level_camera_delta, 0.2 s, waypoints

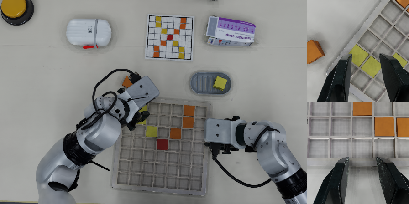R 115 846 74, -60 80 4, 8 0 100, 34. L -42 819 139, 42 88 21, 55 -7 -83, 34. Camera 864, -2 98 18, 100 2 0

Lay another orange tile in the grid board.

R503504500500502498499 L479500537502466505499
